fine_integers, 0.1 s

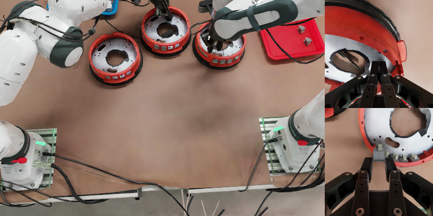R 344 -239 124, -6 0 -100, 20 -98 -1, 24. L 568 -73 48, -11 -39 -92, 94 -33 3, 0. Camera -249 8 1085, 34 -2 -94, -7 -100 0
34407,-23863,12354,-31234,-3100,955,2388,56847,-7251,4751,23219,16437,-4646,37

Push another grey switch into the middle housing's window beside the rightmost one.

34124,-18936,12306,-31254,-3102,397,0,55938,-6492,1991,23435,16460,-4794,10
